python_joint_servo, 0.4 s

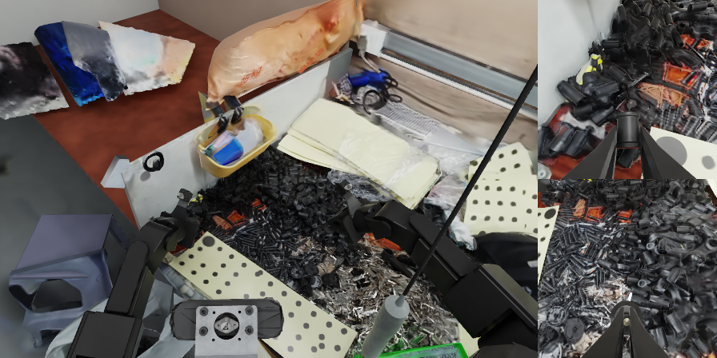R joints -39 45 46 -80 -57 25 40, 526 -223 122, 49 55 -68, 73 -69 -2, 5. L joints 24 -8 -11 74 13 -17 -46, 577 137 52, 71 -32 -63, -42 -91 -1, 21. Camera -43 -21 855, 70 -5 -71, -3 -100 3
right.servo_j([-0.684, 0.784, 0.798, -1.394, -0.995, 0.431, 0.699])
right.gripper.move(0.005)
left.servo_j([0.427, -0.137, -0.184, 1.287, 0.225, -0.292, -0.800])
left.gripper.move(0.021)

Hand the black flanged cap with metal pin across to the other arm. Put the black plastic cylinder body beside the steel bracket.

right.servo_j([-0.708, 0.636, 0.855, -1.429, -0.921, 0.473, 0.649])
right.gripper.move(0.000)
left.servo_j([0.333, 0.023, -0.110, 1.418, -0.009, 0.136, -0.837])
left.gripper.move(0.000)
